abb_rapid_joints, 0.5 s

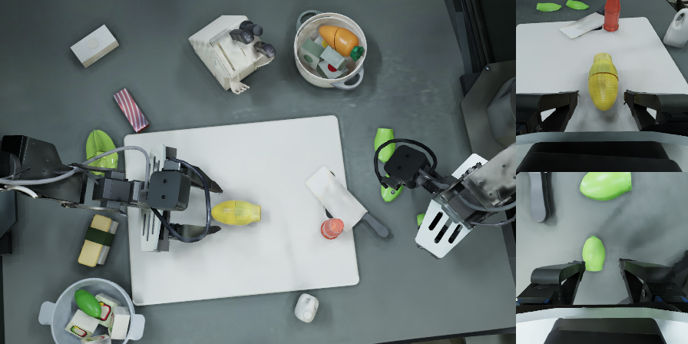R joints 32 -9 53 7 48 75, -140 -296 32, -6 -9 -99, 70 -72 3, 42. L joints -8 10 54 6 -30 -5, -73 56 38, -18 -80 -57, -98 20 3, 49. Camera -186 6 846, 20 -3 -98, -15 -99 0
T_ROB_R: MoveAbsJ [32.1,-8.9,52.6,6.8,48.2,74.5], vmax, fine, tool0;
T_ROB_R: g_MoveTo 42.2;
T_ROB_L: MoveAbsJ [-7.7,9.5,54.4,6.2,-29.6,-4.8], vmax, fine, tool0;
T_ROB_L: g_MoveTo 49.5;

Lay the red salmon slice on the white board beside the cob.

T_ROB_R: MoveAbsJ [32.4,-19.1,43.8,5.7,66.0,77.0], vmax, fine, tool0;
T_ROB_R: g_MoveTo 42.8;
T_ROB_L: MoveAbsJ [2.4,-12.1,56.8,-2.2,4.5,-33.9], vmax, fine, tool0;
T_ROB_L: g_MoveTo 50.1;
